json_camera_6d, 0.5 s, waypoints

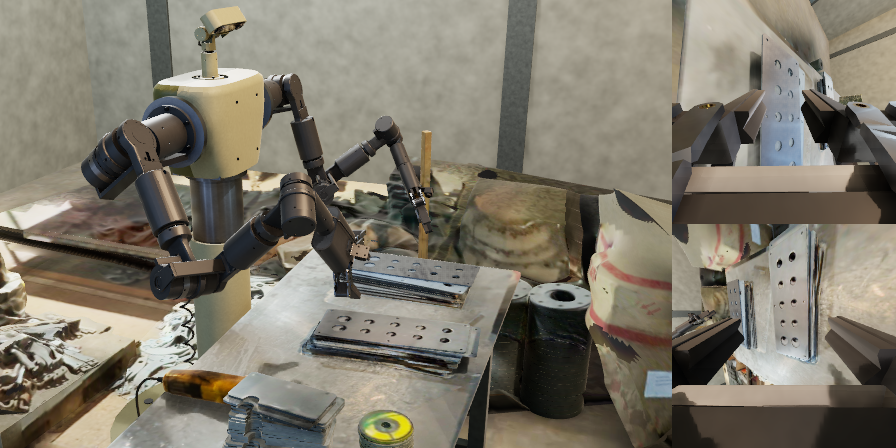R 53 113 1608, 37 53 76, -23 85 -48, 78. L 266 1 2225, 25 80 -55, -23 -50 -83, 37. Camera 900, 0 -94 -34
{"right": {"position": [0.053, 0.113, 1.608], "rotation": [0.901, 0.002, -0.433, -0.232, 0.846, -0.479], "gripper": 0.078}, "left": {"position": [0.266, 0.001, 2.225], "rotation": [0.942, -0.331, -0.058, -0.228, -0.504, -0.833], "gripper": 0.037}}

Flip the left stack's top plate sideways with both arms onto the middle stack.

{"right": {"position": [0.059, 0.126, 1.640], "rotation": [0.832, 0.086, -0.548, -0.405, 0.769, -0.494], "gripper": 0.070}, "left": {"position": [0.251, 0.030, 2.226], "rotation": [0.942, -0.330, -0.058, -0.227, -0.501, -0.835], "gripper": 0.040}}
